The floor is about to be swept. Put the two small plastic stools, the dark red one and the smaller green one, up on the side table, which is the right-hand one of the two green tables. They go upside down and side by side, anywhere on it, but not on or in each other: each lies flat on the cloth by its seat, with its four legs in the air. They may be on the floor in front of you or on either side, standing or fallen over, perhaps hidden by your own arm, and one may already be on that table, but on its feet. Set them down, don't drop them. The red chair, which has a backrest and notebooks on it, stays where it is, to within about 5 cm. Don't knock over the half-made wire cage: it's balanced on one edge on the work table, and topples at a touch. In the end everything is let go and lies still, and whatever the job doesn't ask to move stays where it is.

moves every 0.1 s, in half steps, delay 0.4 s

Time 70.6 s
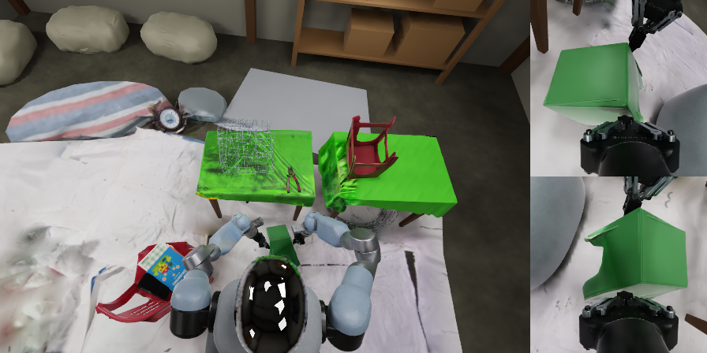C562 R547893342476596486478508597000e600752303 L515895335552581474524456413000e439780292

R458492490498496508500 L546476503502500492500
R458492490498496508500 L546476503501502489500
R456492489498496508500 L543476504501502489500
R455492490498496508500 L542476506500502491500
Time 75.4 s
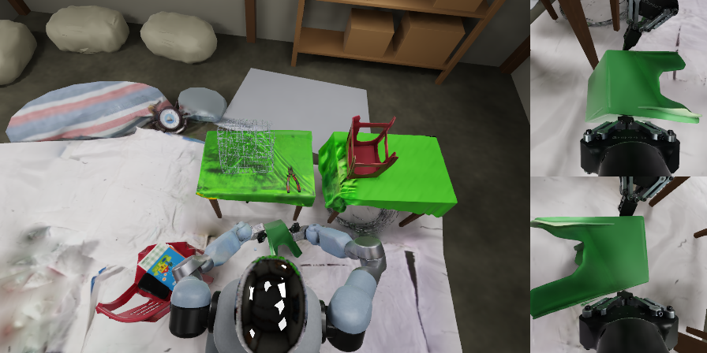C562 R542893361467590530476461589000e606755296 L511897352544589513527501404000e430782281

R460488448479496505500 L558470471484502487500
R458488451481496506500 L556474475486502488500
R457486466487496507500 L555472486491504486500
R454488467489494508500 L554474487493504487500
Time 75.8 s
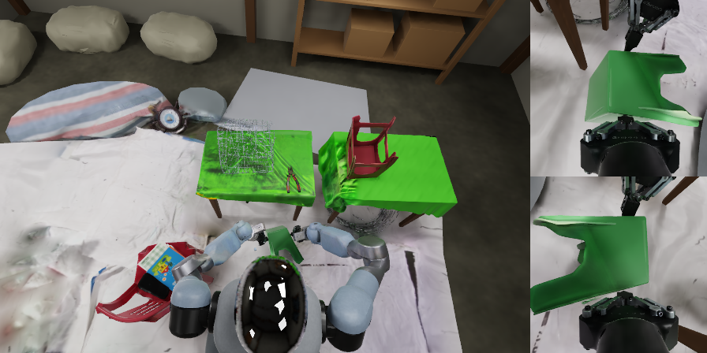C562 R544893354470593520476472593000e608753296 L513895346546589504527491404000e430782282

R455490465489494508500 L554474487493502487500
R456490468489496508500 L554474487493502487500
R454488472491496509500 L553474489495502488500e510496516
R454488476494496508500 L553474494497502489500e510496516
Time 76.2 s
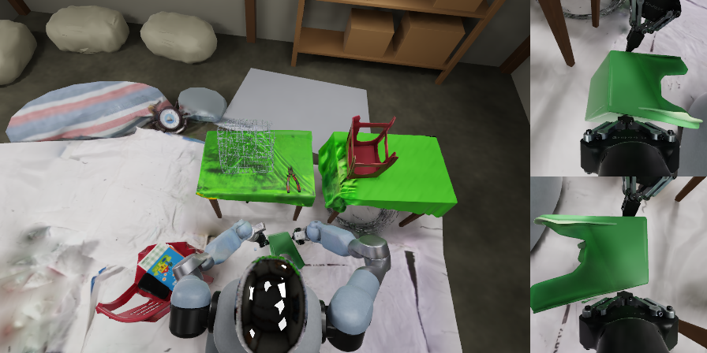C562 R546893349472595511476482595000e608752296 L514895341547588496526481405000e430782283

R452488475494496508500 L548472494497504489500
R452488471491496509500 L548474494495502488500
R454488472491496509500 L547474495497502489500
R454490481495496509500 L547474500498502490500
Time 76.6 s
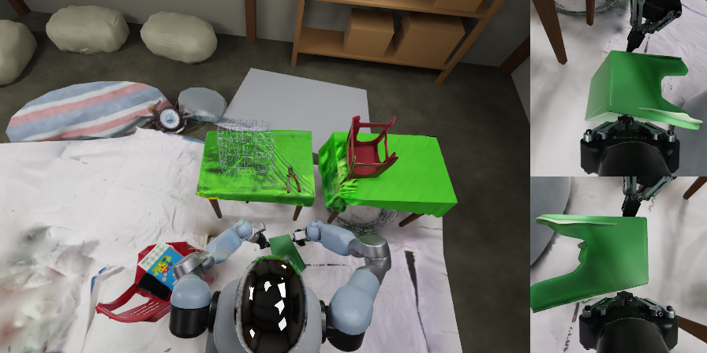C562 R547893346473596507477487596000e608752297 L515895338549587491526476406000e430781284

R453490487497496510500 L548474502500502491500
R453490487497494510500 L548474502501502489500
R453490487497494510500 L548474502501502489500
R452490489498496508500 L548474502501502489500
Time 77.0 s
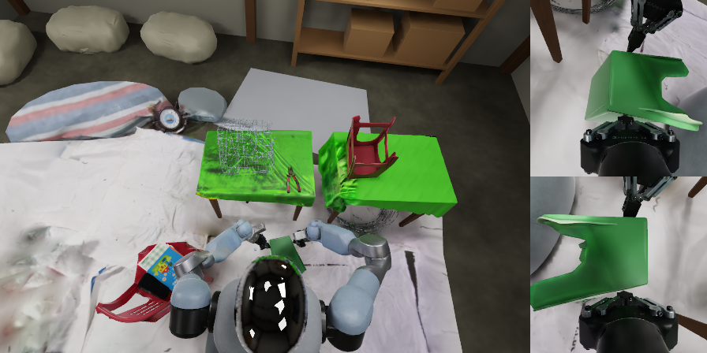C562 R547893343473596503477490597000e608751297 L515895336549586488526473407000e431781285

R452490489498496508500 L548474502501502489500
R452490489500496509500 L548474502501502489500
R450488488499496511500 L548474502501502489500
R451490486497494510500 L548474502501502489500
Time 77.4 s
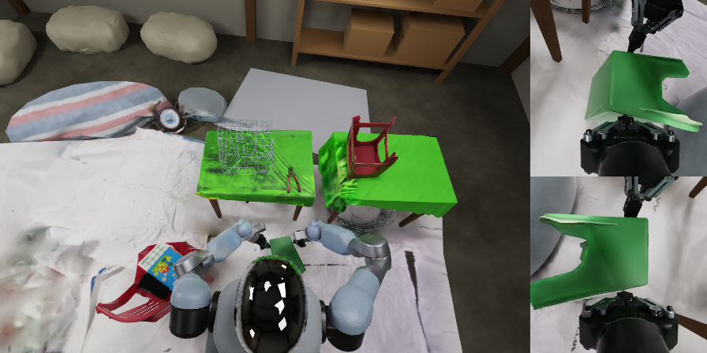C562 R547893343473596503477491597000e608751297 L515895336549586488526473407000e431781285

R452490484497494510500 L548474502501502489500
R453490487497496510500 L548474502501502489500
R453490487498496508500 L548474502501502489500
R453490487498496508500 L548474502501502489500
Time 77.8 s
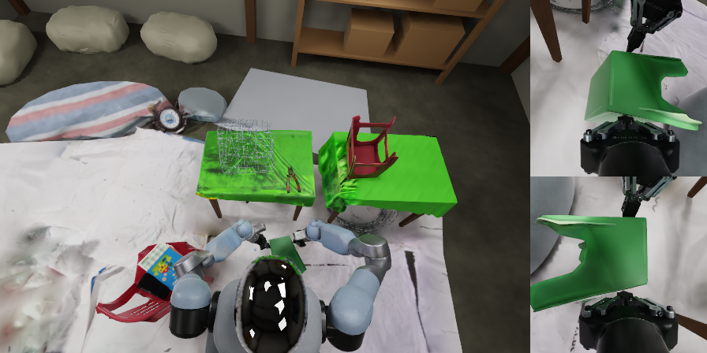C562 R547893343473596503477491597000e608752297 L515895336549586488526473407000e431781285

R446492492502492501500 L546486503505498482500
R437494495504488493500 L540498505507496474500
R422494494504486493500 L530508500507494474500
R420494493504486493500 L528508503507492474500
R427498489505486491500 L531504505508492472500
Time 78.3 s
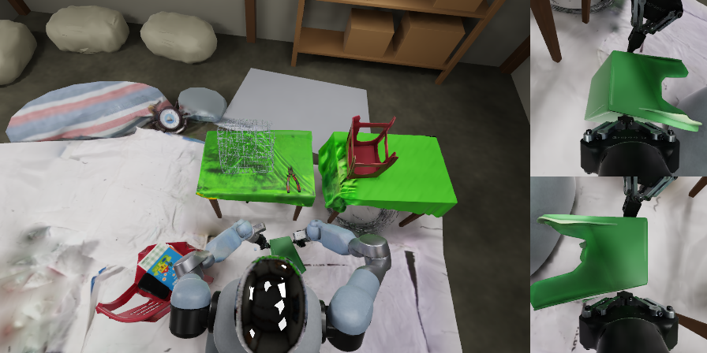C562 R548893344476597504477491597000e607752298 L516895337552585490525473407000e431781284

R429500486503486490500 L531504509508492471500
R439512479498488499500 L537508508504494479500
R448524475496492507500 L542510506502498488500
R455528490503490508500 L546498528509496496500
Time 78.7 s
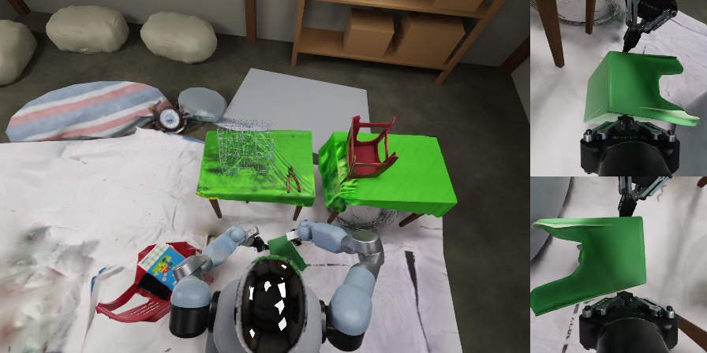C562 R543894347489599508470489595000e601753302 L513902336563578496526474407000e432783281

R447524502507486508500 L535494545514490503500
R442520508509484509500 L532490548516488504500
R442522508509482509500 L535488545515490501500
R444524505509482509500 L534488547515488501500
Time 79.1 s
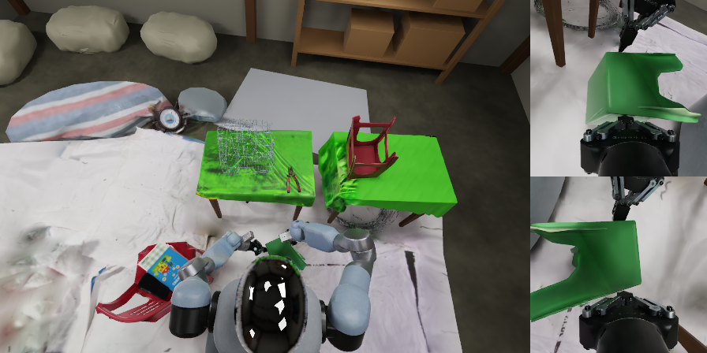C562 R540897349492599511465486593000e595755304 L513908335566575500528475408000e435784281

R445526503508484511500 L536490548514488503500
R449530498506484510500 L541492539514490503500e518502505
R454528497504486509500 L543490538512490502500
R454524485503488508500e479526484 L545486530510494498500
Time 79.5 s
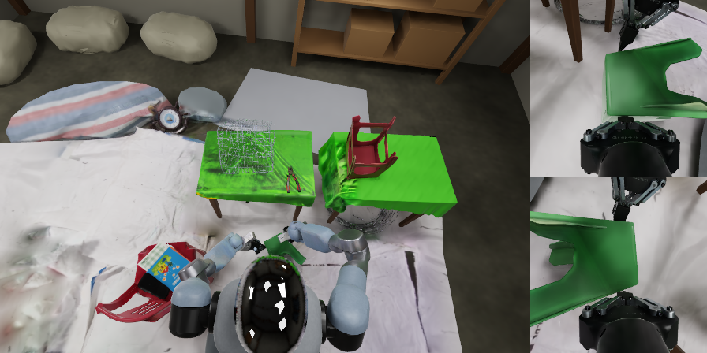C562 R535901357489597521458476587000e590758304 L509912342558581512539486409000e436785279

R458522481501490507500e481526484 L548484529509496496500
R452522475500492509500 L543486529508496497500
R482518500503494504500 L518500518504496502500
R506514514504498500500 L496510507502496505500
